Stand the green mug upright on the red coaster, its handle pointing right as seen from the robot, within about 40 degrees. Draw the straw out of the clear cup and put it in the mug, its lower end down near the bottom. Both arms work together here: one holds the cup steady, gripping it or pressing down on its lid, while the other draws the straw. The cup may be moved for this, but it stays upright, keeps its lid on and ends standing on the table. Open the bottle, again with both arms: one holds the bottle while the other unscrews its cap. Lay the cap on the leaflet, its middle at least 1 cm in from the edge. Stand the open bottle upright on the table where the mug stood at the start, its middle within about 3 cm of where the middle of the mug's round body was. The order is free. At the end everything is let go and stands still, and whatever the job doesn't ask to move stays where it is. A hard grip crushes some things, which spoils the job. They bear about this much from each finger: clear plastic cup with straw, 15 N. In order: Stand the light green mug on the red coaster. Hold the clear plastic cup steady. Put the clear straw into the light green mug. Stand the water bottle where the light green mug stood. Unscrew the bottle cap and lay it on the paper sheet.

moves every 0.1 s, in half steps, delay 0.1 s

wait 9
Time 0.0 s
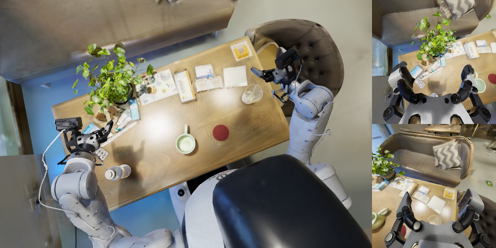C584 R568693337441525577580501560121e607721223 L411690274493557582599497511120e429700161

R509518493500496502500 L523518492494508503490
R516538485500490502500 L548536487485514505491
R524552482498490504500 L560548482481518506494e476464461
R517534490498494502500 L539530490489512505500e470456461
R515534489498494502500 L536534485487512507490
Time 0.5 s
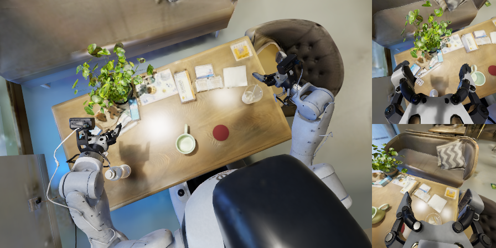C584 R570699334436524573576502565121e608721218 L419696272498563578600501502111e426697157

R516538483500490504500 L550542485483516506490
R524552482498490504500 L560548484481518506494e474462483
R517534490 L537530490490512503500e472458483
R517534490498496502500e532488479 L535534487487512505489
R518538484500492502500e543482476 L548544485483516506489
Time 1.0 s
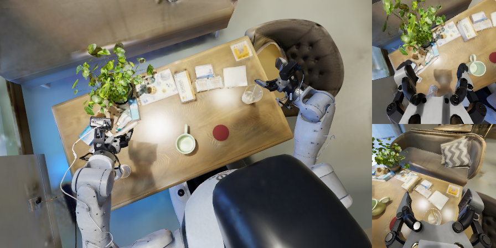C584 R574707331431523569571504570121e610720214 L428703269503570571600504491102e421689153

R522556478498488502500 L560546484483518506494
R513534487498494502500 L535526489489512505500e474462501
R515532489498496502500e536482485 L537528490489512505490e469456505
R518538484502490502500e546476486 L544538486485516509490
R522558478498488500500 L560546482483520506494
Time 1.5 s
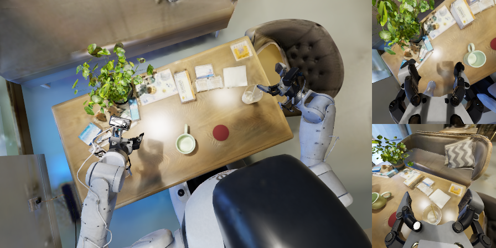C584 R577714328426519564566505575121e618717210 L438713266507579561598507479088e416682154

R515536487498494500500 L537526490491512505500
R515530489500496502500e531482495 L539526490491512505490e486484521
R518538486502492502500e539478496 L550536485485516507490e485488533
R520558478498488500500 L558542480483520506493
R513536487498494500500 L539524492492512503500
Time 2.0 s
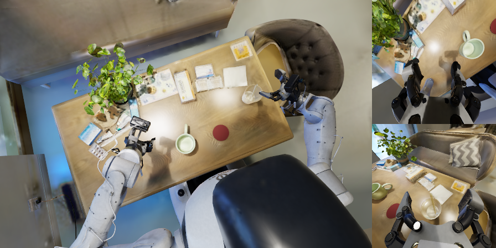C584 R581724324420517558560505580121e625713208 L450722261510586550593509465073e413680160

R515536487498494500500e548466505 L541526490492512503490
R516540483500490502500e561454512 L550534483487516507490e496504540
R522558478498488500500 L562542478483518506494e495504550
R514540485498492500500 L537526488489512505500
R513536487498494500500e529476515 L539526488490512503490
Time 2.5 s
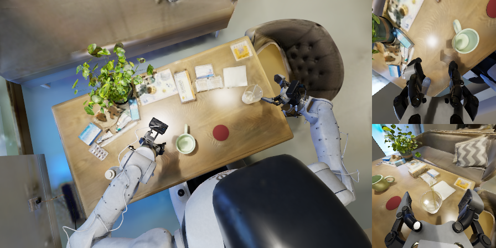C584 R586734320416515551553505585121e637704211 L463732257511592537587509452062e414684169

R516540483502492500500e532472523 L546534482487514507490
R520554478500490500500 L562540478485518507494e507510555
R514538485498492500500 L544526486490512503500e493488546
R513532491500494500500e521480530 L536526485489512505500
R517536488502492500500e524474539 L546534482487516509500
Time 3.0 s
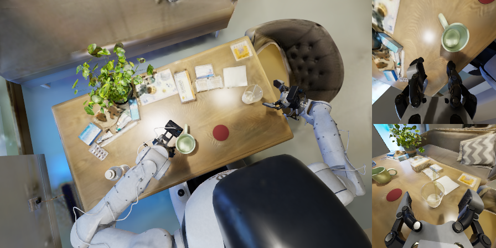C584 R589743317412513546547505588121e641701216 L473739253510596526581507441053e415686179

R520552480500488500500 L561540476485518507500
R513534489500494500500 L540524486491512505500
R513532493502494500500 L536526485489512507500e502482559
R515538489504492500500e507484549 L548534481487516509500e511480575
R519546488502492500500e505484555 L552538481487518509500
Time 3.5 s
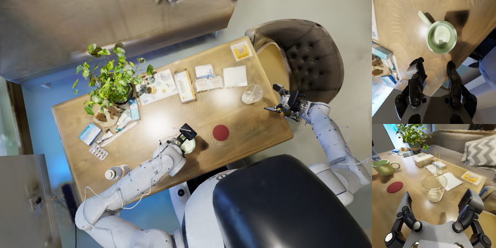C584 R593752313409511540540503592121e643698224 L485747247507599514573505431053e418687192

R513534487498492498500 L535526487491512505500
R509528493500494498500 L527522489491510505500e515488548
R509522495 L527522489491510505500e515484550
R509522495502496500500 L525520492493508505500
R507518495e493500529 L521516494494506503500
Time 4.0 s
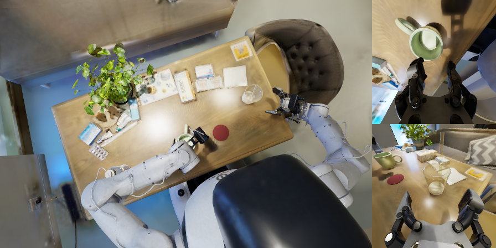C584 R596760310407511534535502594121e643697232 L494754244503600505565502424053e423685206

R506514499e495496528 L517514494496506504500e513484535
R506514497500496500500 L513510495496504504500e508474539
R504510498 L506508499498504504500
R502508502 L508508499498504502500
R502508498 L510508497e507478529
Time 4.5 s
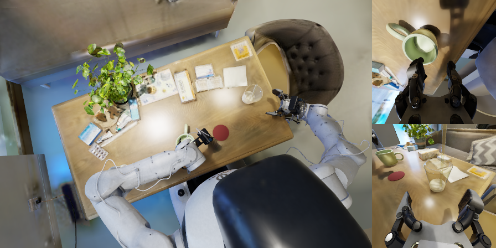C584 R598763309406510532533502594121e641698237 L498756243501600502562500421053e426683213

R502508498500498500500 L510508497498504502500e509470535
R502508498 L504506502500504504500
L502504500
Re501496510 Le503490510
Re501494508 Le501490508
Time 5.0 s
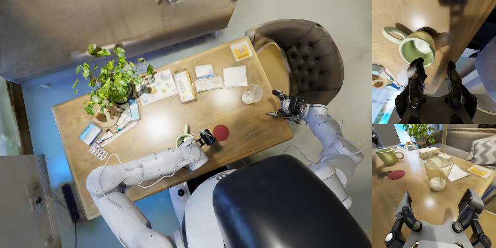C584 R598764309406509532532502595121e639699238 L500758242501600500560499420053e427679218

hold
hold
hold
hold
hold
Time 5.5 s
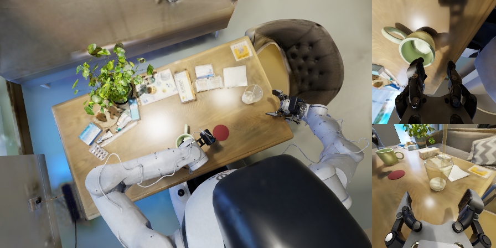C584 R598764309406510532532502595121e639699239 L500758242501600500560499420053e427678219

R475510514 L499516506
R451520527 L499534514
R453514524 L497530508e508488517
R452506521 L498532502e510484521
R441506524 L495538508
R450498519 L496530502
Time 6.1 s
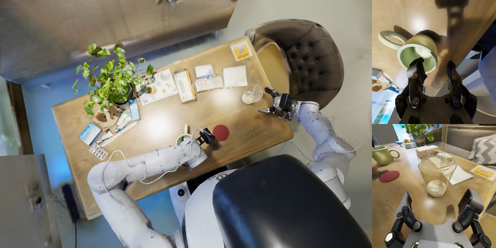C584 R588768314406511532532501595121e635702242 L500765244501600500560500420053e429677221

R456494516 L500528498
R456498516 L502530498e511500511
R454496514e493500511 L500530496e511496513
R465494513e497496514 L496520500
R480500502502496500495 L498510500500500502460
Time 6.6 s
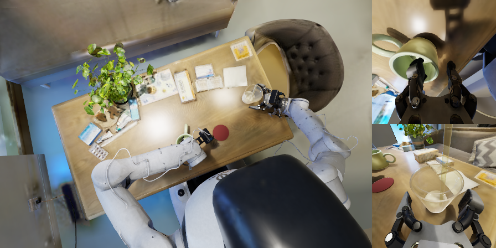C584 R577768318406510532533502595121e632704243 L499772244501600500560500420053e431678222

R492498499502498500495 L500504498500500500460
R498500500500500500493 L502502498500500500461
R500500500500500500493 L500502498500500500480
R500500498500500500493 L500500498498500500484
R500500498500500500493 L500500498498500500484
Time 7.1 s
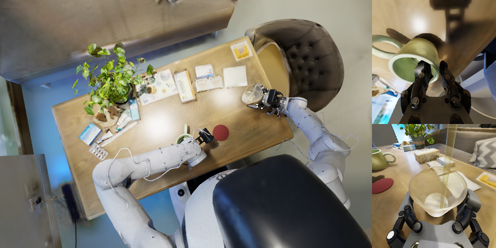C584 R575768318406510531532501595111e632704244 L499773244500600500560500420017e431678223

R500500500500500500493 L500502498500500500484
R500500500500500500493
R500500500500500500493
R500500500500500500493
R500500500500500500493
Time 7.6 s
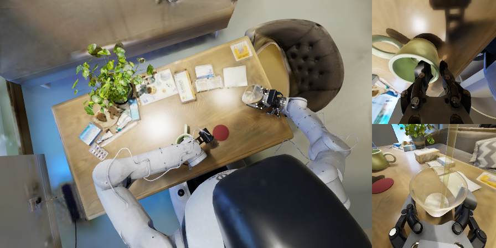C584 R575768318405510531531501595099e632704244 L499773244500600500560500420017e431678223

R500500500500500500493
R500500500500500500493
R500500500500500500493
R500500500500500500495
R500500500500500500495
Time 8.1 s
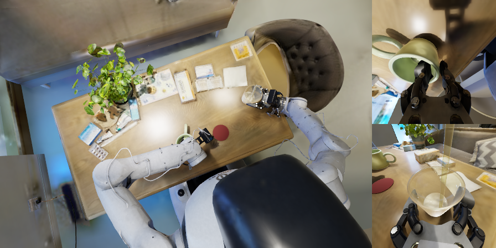C584 R575768318405510531531501595092e632703244 L499773244500600500560500420017e431678223

R500476500500500500506 L500476498
R500452500 L500452498
R500462498 L501460506
R500488496 L503482510
L502494504
